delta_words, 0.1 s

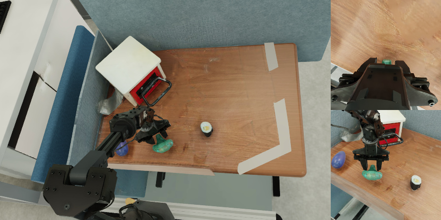R -210 727 277, -1 100 -2, 90 2 44, 28. Camera 765, -23 87 43, 97 25 0

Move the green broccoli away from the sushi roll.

R left 5 down 9 cw 1 close 25
